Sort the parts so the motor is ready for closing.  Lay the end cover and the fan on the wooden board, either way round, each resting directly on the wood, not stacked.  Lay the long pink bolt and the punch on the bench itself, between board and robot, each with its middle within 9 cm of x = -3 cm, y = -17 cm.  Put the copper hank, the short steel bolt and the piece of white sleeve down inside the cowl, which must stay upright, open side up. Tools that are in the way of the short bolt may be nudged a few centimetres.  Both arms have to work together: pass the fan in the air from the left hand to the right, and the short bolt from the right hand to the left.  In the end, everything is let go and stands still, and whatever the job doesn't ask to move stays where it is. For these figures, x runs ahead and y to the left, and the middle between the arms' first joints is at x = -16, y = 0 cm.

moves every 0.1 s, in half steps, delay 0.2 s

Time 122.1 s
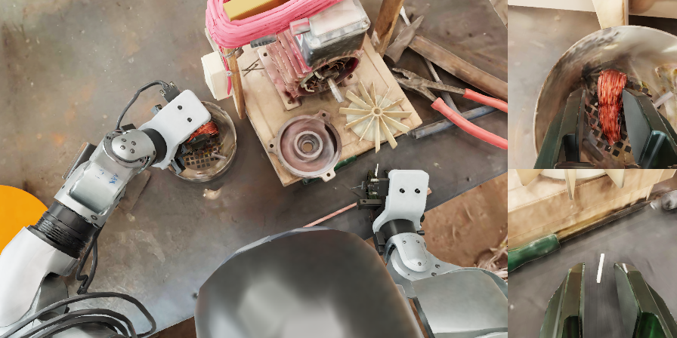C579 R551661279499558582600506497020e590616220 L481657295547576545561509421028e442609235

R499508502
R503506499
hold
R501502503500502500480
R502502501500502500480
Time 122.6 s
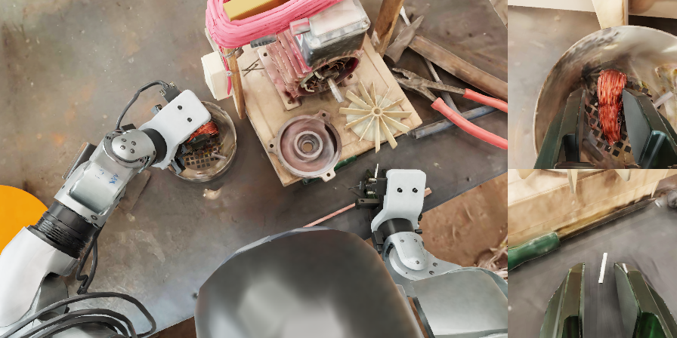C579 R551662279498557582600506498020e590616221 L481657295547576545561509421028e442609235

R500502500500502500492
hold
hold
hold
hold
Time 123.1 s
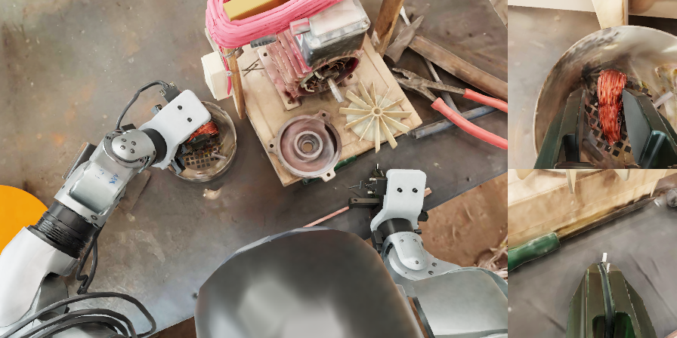C579 R551662279499557582600506497000e590616221 L481657295547576545561509421028e442609235

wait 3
R502496501500500500518
R504492501500500500518
R504494501500500500513
R500494500
hold
hold
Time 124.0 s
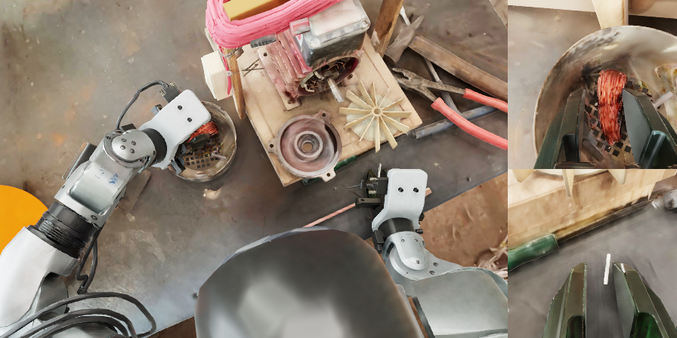C579 R551661280499557582600506497018e590616221 L481657295547576545561509421028e442609235

hold
hold
hold
hold
hold
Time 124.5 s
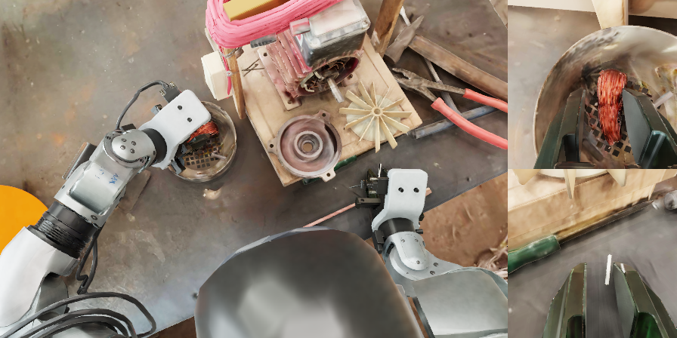C579 R551661280499557582600506497018e590616221 L481657295547576545561509421028e442609235

hold
R504500501499500496500
R508500500499500491500
R508500500499498489500
R504502501500498494500
R501504503
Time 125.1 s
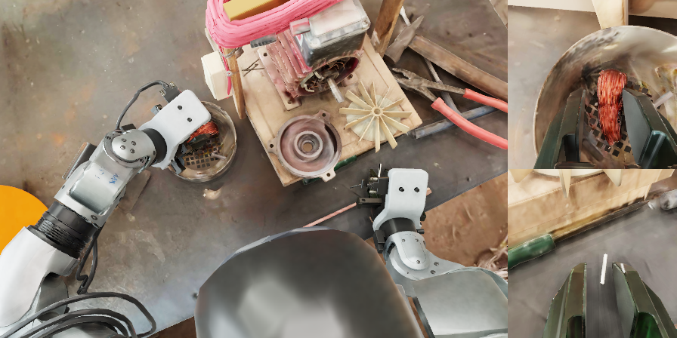C579 R552661279501558581600502497018e590616221 L481657295547576545561509421028e442609235

R501506503
R501508503
R499508502
R499508502
R499508502
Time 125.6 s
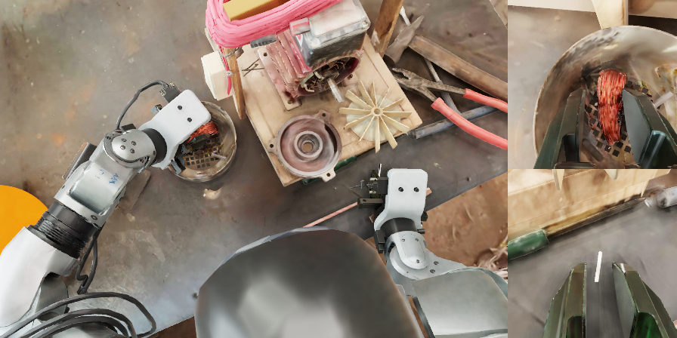C579 R553662279502558581600501497018e590616222 L481657295547576545561509421028e442609235

R499506502
R498506499
R499506497501500498483
R499506497499500497483
R499506497499498497494
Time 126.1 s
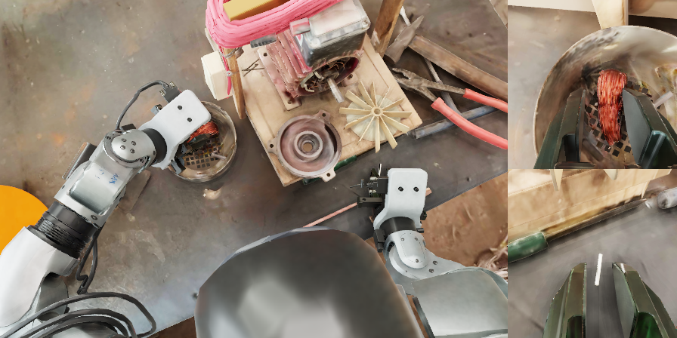C579 R553662280502557582600501496007e590616222 L481657295547576545561509421028e442609235

R499506497
R499506497
R499506497
R499506497
R499506497
R499506497
R499506497
R501506496
R501504496
R501504496
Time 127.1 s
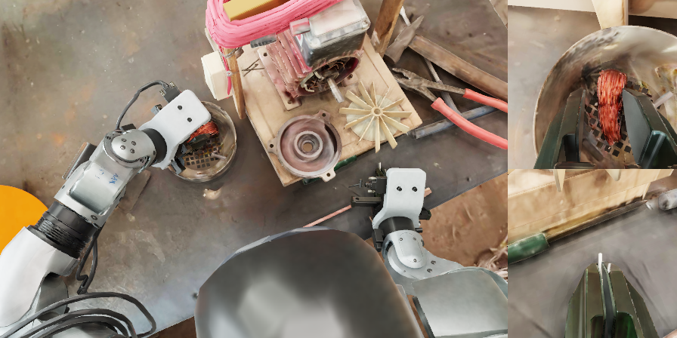C579 R552662280502557582600501497001e590615221 L481657295547576545561509421028e441608234

R501504496
R499490491503492499500 L492478493499500497500
R498476487507482498500 L485458487499500496500
R492456485515472498500 L476448482498494480500
R484436491524466503500 L479452481494492467500
R479442500524470503500 L481460488496492465500
R477456505521476500500 L482466492499492470500
R479466508517480499500 L479472493500492475500
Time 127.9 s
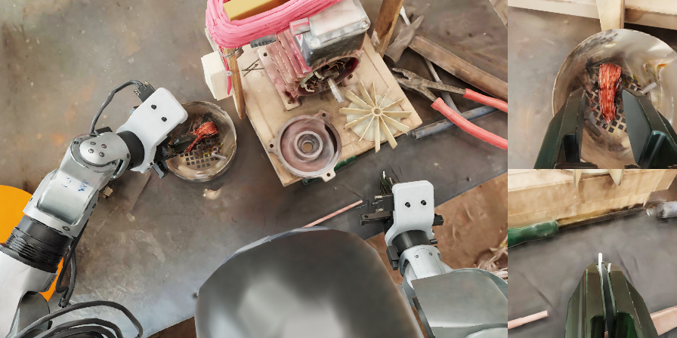C579 R552656276488552585599496516001e593608221 L476648292556570545564499423028e438605230

R482472503516480497500 L479472493501494477500
R486478504511488499500 L486480498501496484500
R486482504510490501500 L484480497502496488500
R489484503509490499500 L480478496502494488500
R487482502509486497500 L477476493502494486500
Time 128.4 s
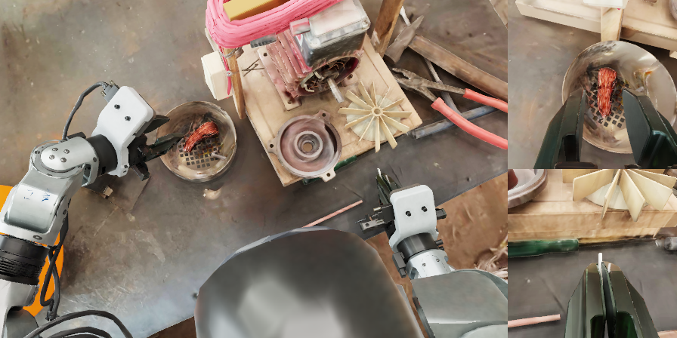C579 R549652276479545587596492527001e595604222 L473643291563561547565490425028e437603225

R489482503509488497500 L476476495503494484500
R486480504511488499500 L476474495503494484500
R486480504511488499500 L475472494503494484500
R489482503508490500500 L482480497502494488500
R491484501506492500500 L480482496503494490500
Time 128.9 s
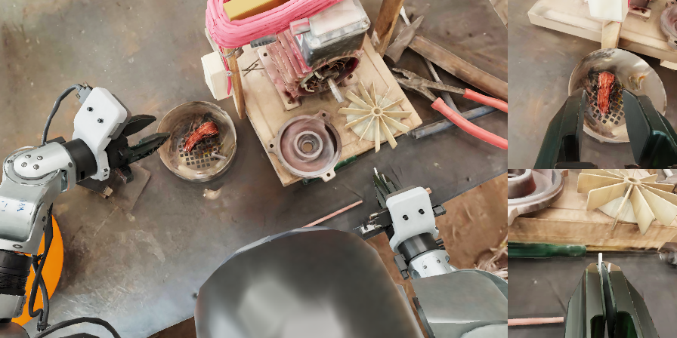C579 R547650276472542587593487536001e595602223 L468637290567554551567485427028e436602222

R491484503506492500500 L476482495505494491500
R489482503509490499500 L471478493507494490500
R489482503509488499500 L471476493507494490500
R489484503509488499500 L471476493507494490500
R488482505508490500499 L471476493509494490500
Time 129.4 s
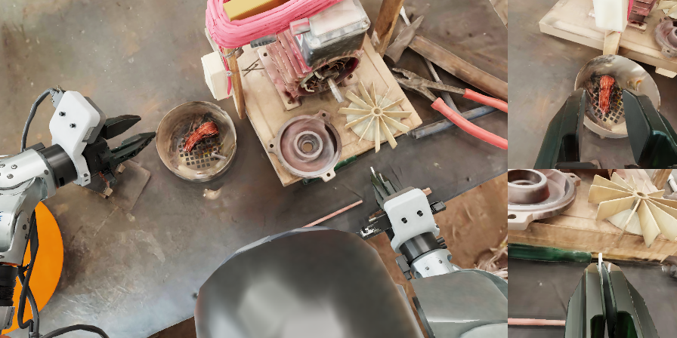C579 R546648276467540586589483543002e596601225 L464632289569547555568484428028e436600218

R489484503508490500499 L470476495509494490500
R489486503506492500500 L474480496507496492500
R489484503508490500499e503492518 L473482494508496494500
R491484503507490498500e502490520 L469484490508494496500
R489484501509488499499 L466484487510494495500
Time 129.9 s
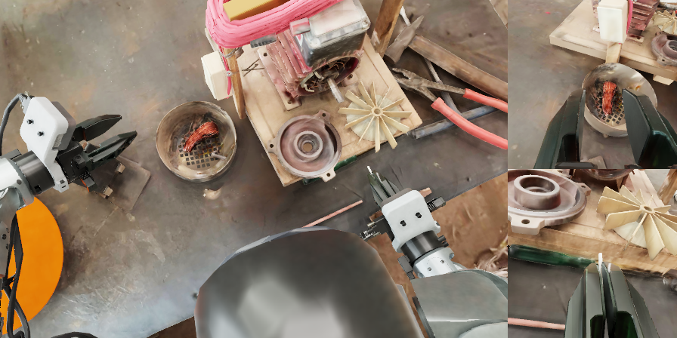C579 R544647276462538585586479548002e596599226 L460628288571540558568484429028e436599216

R491486501509490499500 L466482489512494495500
R491482503509488499500 L466482489512494495500
R491486503508488496499 L466480489512494495500
R491486503507490498499 L468482490509496497500
R486484504511486497500 L466484487511496497500
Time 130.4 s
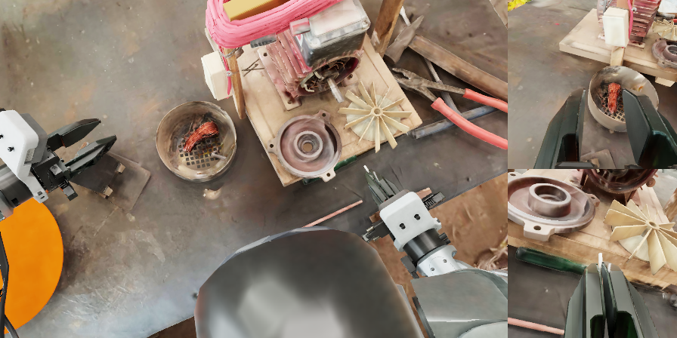C579 R543645276456536582580474554002e596597230 L454625285570533563570488429028e435598213

R482482505512480495500 L464484487511494497500
R480480504514476494500 L462486486511494497500
R484484505512482495499 L469486490509494499500
R479482506514478494499 L479492493506496500500
R473480506518470489500 L489498495
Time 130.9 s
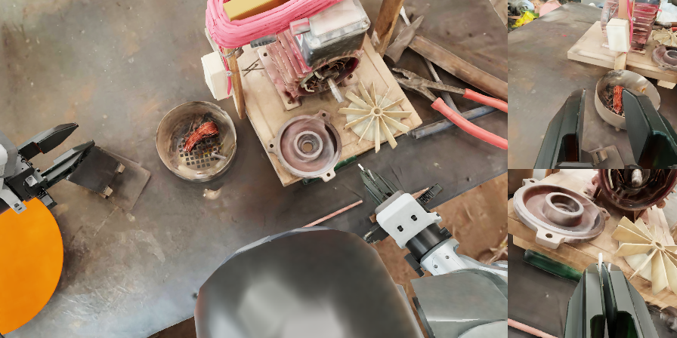C579 R540643276447533579571467562002e597594233 L448622283570527567570492429028e436598211

R477484505516476490499 L490500497
R477484507516476490499 L492502498
R472482508516474490500 L492500498
R475484507513476492499 L492500498
R472484508515476492499 L492500498
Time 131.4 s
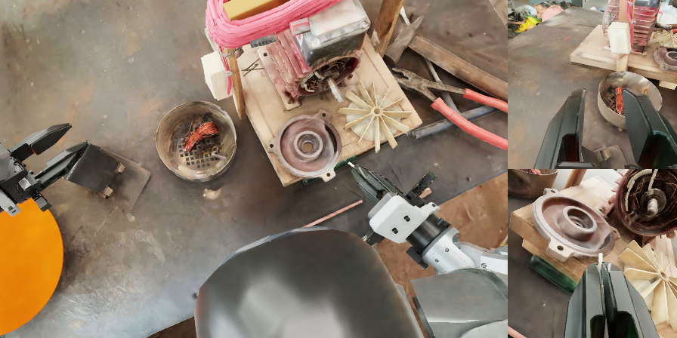C579 R536641277436532570555455570002e596592238 L448622283570526567570493429028e436598211

R469484507516474490500 L492500498
R470486508515476492500 L490502497
R471488506513476492499 L492502498
R469488507516474490500 L494502498
R472490508514476490499
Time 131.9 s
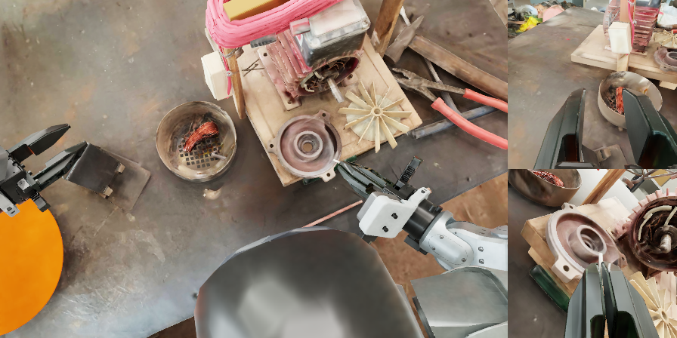C579 R530639278427531561538445574002e595590242 L447622283569526567571493430028e436598211

R470488508514476490499
R467488506514474488499
R469488507516476488499
R469492507514476488499
R467494504513476485500
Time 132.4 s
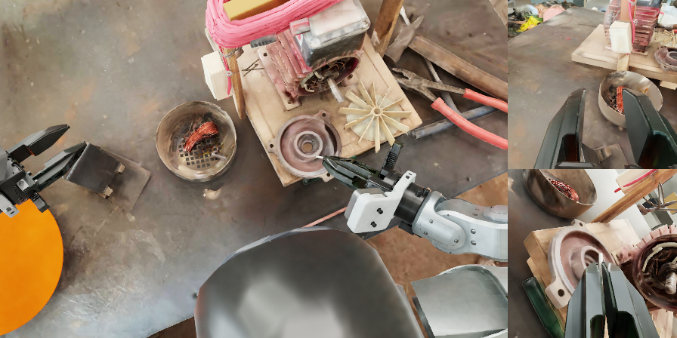C579 R524638279420533550518434573002e594591246 L447622283569526568571493430028e436598211

R467494504512476487499
R468496502512478487499
R467496504513476485500
R469496505513476485499
R467496504513476485499
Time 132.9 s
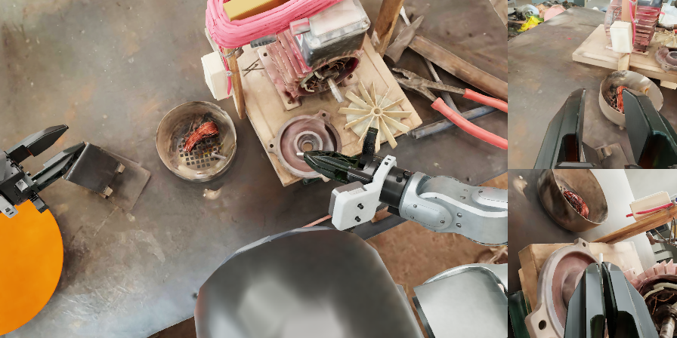C579 R517638281416538539498427569002e594595249 L447622282569526568571493430028e436598211

R467496504513478485500
R469498507514478483499
R469500505514478481499
R467498506514476483499
R470498509514478483500
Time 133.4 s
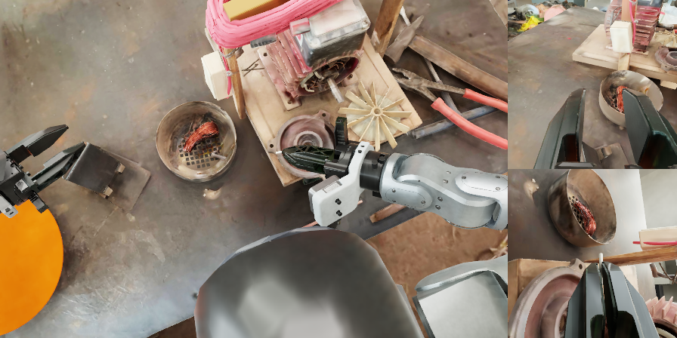C579 R510637281415545527478423560002e591601254 L447622282569526568571493430028e436598211

R472500510514478481499
R472500510514478481500
R472500510514480483499
R472500510514478481499
R471500512517476480500
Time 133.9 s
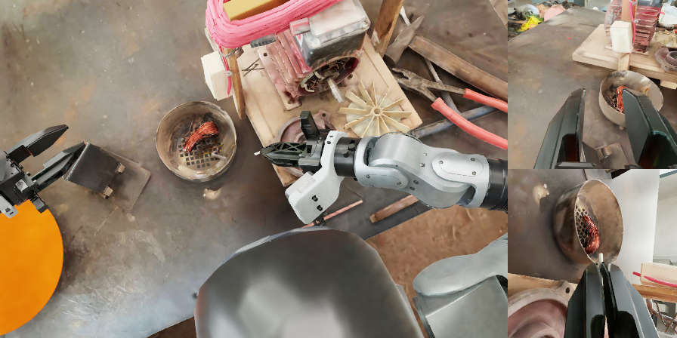C579 R503638281418555515458423548002e586606261 L447622282569526568571493430028e436598211

R476498511516480484499
R474498509516480484499
R472496510516478484500
R471492512515478486499
R473496513516478484499
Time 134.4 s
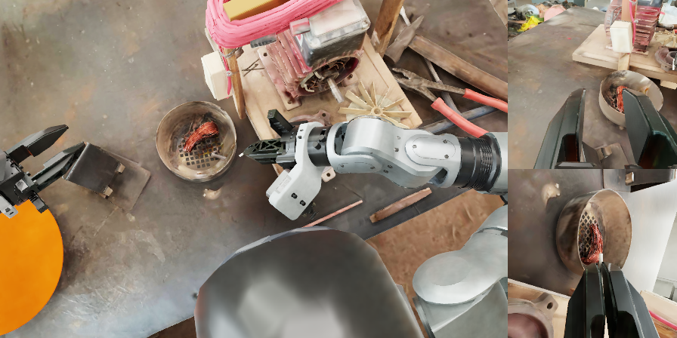C579 R497639281424565507440427533002e578608269 L447622282569526568571493430028e436598211

R470494509516476484500
R471492512515480486499
R471492512515480486499
R469492511517478484500
R469488511517478486499
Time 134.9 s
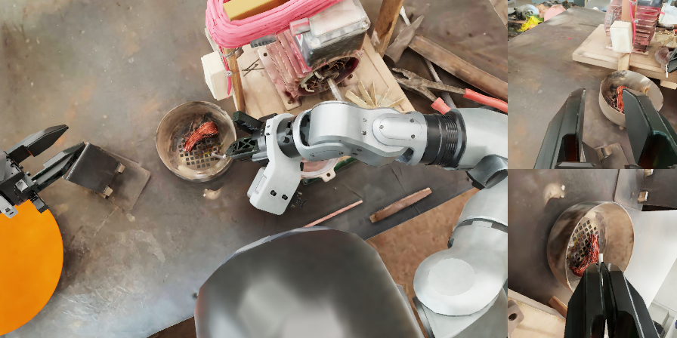C579 R491641281433574500427434516002e569608275 L447622282569526568571493430028e436598211

R471492514517476486499
R469492513517474484500
R473490513514478488499
R475494513514482490499
R473498513514482490500e453494508
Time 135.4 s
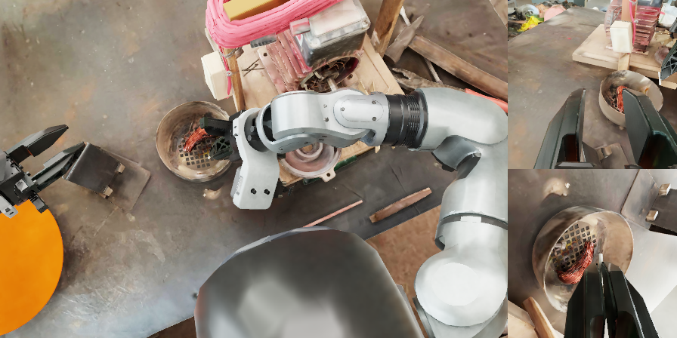C579 R486642281444583495417444495002e558606280 L447622282569526568571493430028e436598211

R465498512514478488500
R472504516511486491499
R478506516509492497499
R483508516506498502500
R479502512505498504500
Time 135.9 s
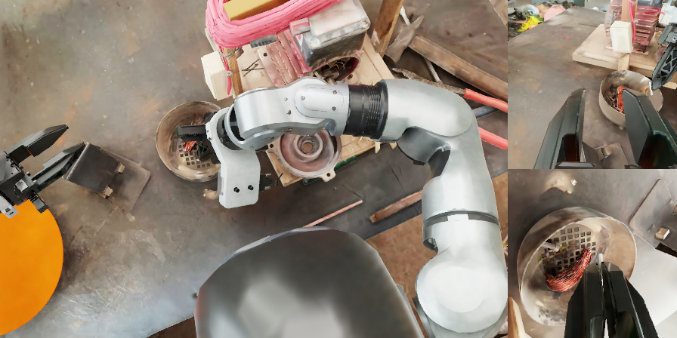C579 R482647282454589494413454482002e550606281 L447622282569526568571493430028e436598211

R480502510
R480500510503498505500
R482498511503498505500
R482496509503498505500
R482494509505498506500
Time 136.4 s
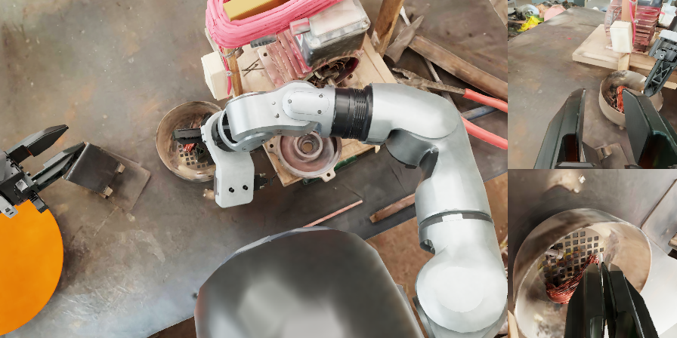C579 R480652282455589494413455481002e548607281 L447622282569526568571493430028e436598211

R485488508505500506500
R484486510503500505500
R485488508503500505500
R484490510502498507500
R484488510502498507500
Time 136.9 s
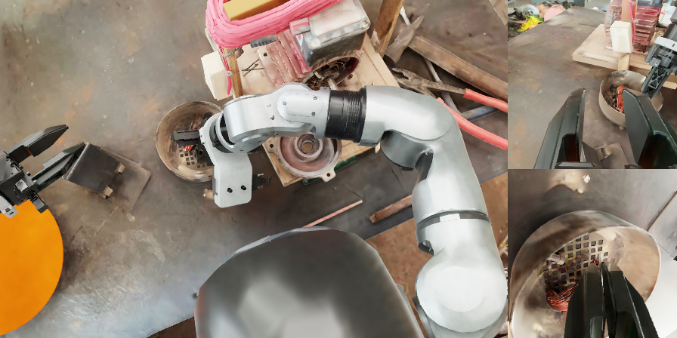C579 R480654283456590494412456481002e546608281 L447622282569526568571493430028e436598211

R484488510502498507500
R485488508
R485488508
R485488508
R485488508
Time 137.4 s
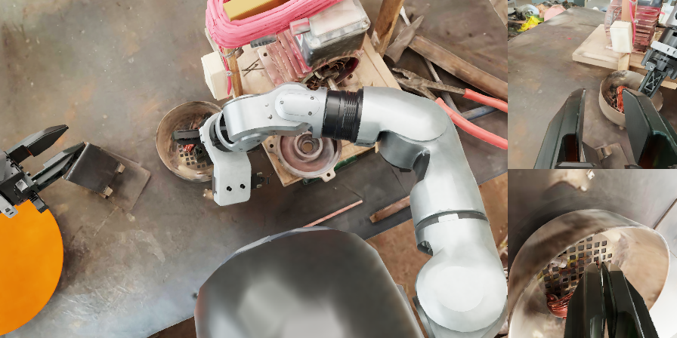C579 R479656283455589493413455480002e546609280 L447622282569526568571493430028e436598211

R484488510501500504500
R484488510
R484488510
R482486509502498507500
R483484507502498507500
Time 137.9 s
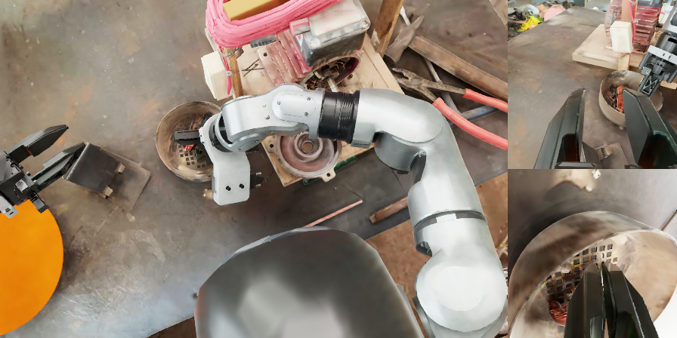C579 R479659283456590493412456481002e545609280 L447622282569526568571493430028e436598211

R485480508503498505500
R485478508503498505500
R485478508503498505514
R485476508504498508512
R485476508504500508508
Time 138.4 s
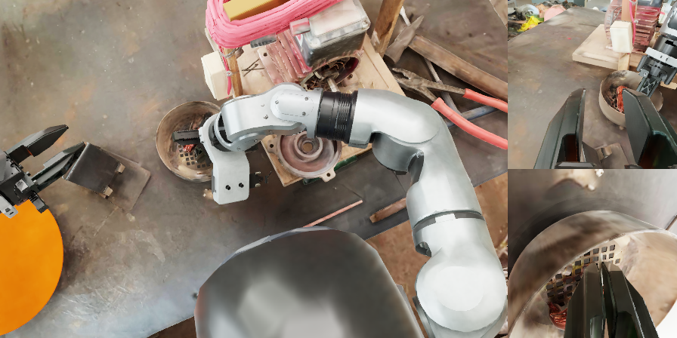C579 R479660284457590493412456481004e544610280 L447622282569526568571493430028e436598211

R484476505504498508500
R484476505502498507500
R486478506502500507500
R486478506502500507500
R484476505502500507500
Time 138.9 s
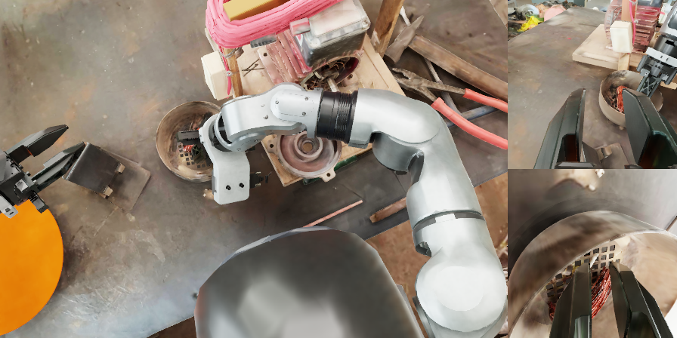C579 R479660284456590493412456480012e544610280 L447622282569526568571493430028e436598211

R485476508502498507500
R485476508502498507500
R485476508502498507500
R483476507502500507500
R483476507504500508500
R483474507504500508500
R484474505504500508500
R486476506502498507500
R487478508503500505500
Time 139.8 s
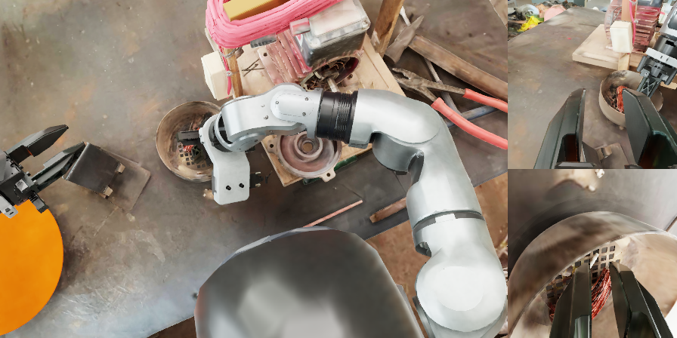C579 R479659283456590493413455480012e544610280 L447622282569526568571493430028e436598211

R487478508
R485478508503500505500
R485476508502498507500
R485476508502498507500
R485476508502500507500
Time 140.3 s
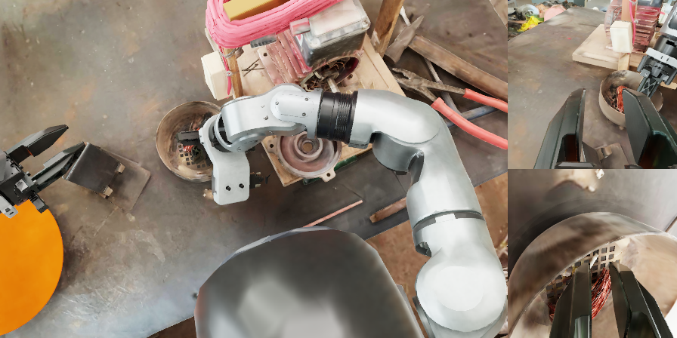C579 R479660284456590493412456480012e544610280 L447622282569526568571493430028e436598211

R485476508502500507500
R485476508502500507500
R485476508502500507500
R485476508502500507500
R485476508502500507500
R485476508502500507500
R485476508502500507500
R486478506502500507500
R491486503
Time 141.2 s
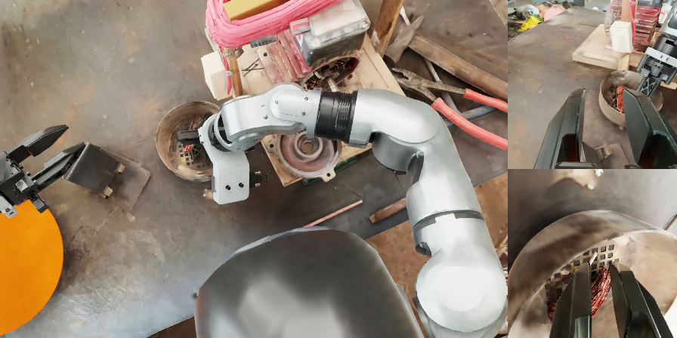C579 R478658284455589493413455480012e544609280 L447622282569526568571493430028e436598211

R496492501
R496494501
R496494499
R499472496
R500450492505500504500
R498436480495498515500
R493436469485494527500
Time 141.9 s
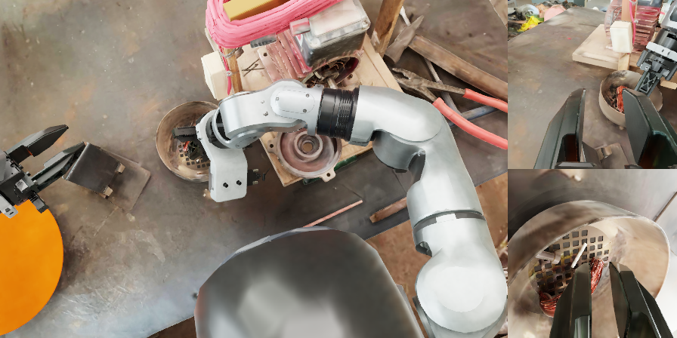C579 R478654284454589495414454480012e546608280 L447622282569526568571493430028e436598211

R489440461477490533518
R486442458477486535518
R485446460477486535510
R488452465475488532500
R491462470479490527500
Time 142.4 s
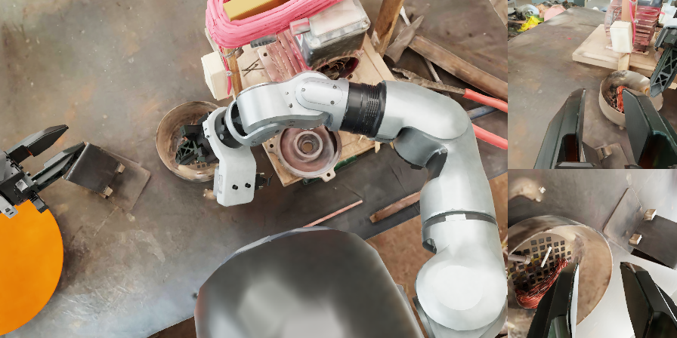C579 R476642278437575481426434484030e551608281 L447622282569526568571493430028e436598211

R491468476485492522500
R495480490492496512500
R497488495496498505500
R498494499
R498496499
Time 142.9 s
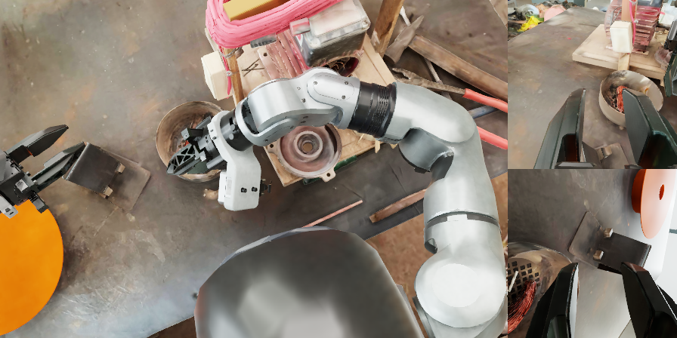C579 R475637274429564470436424487030e553609280 L447622282569526568571493430028e436598211

R500496500
R500496500
R498496499
R498496499
R498496499
R498496499
R498496499
R498496499
R498496499
R499496497
R499494497
R499494497
R499496497
R499496497
R499496497
R498496499
R499496497
R498496499
R498496499
R498496499
R498496499
R498496499
R499496497
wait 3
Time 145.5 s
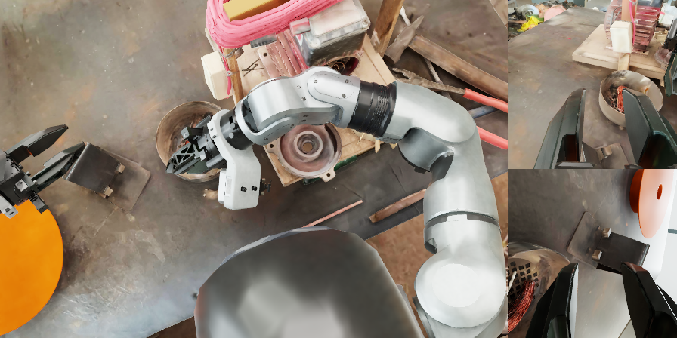C579 R475637274429564470437424488030e553609280 L447622282569526568571493430028e436598211

hold
hold
hold
hold
hold
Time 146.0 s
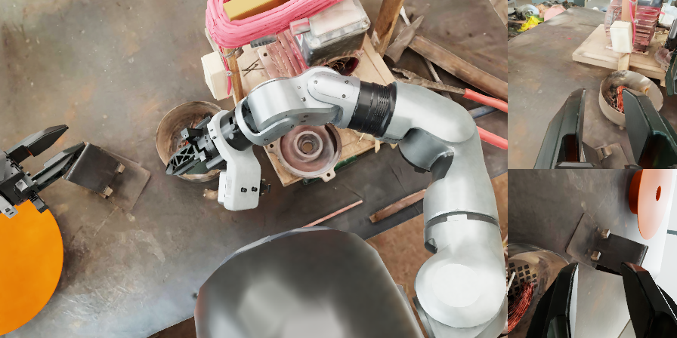C579 R475637273429563470437423487030e553609280 L447622282569526568571493430028e436598211

done
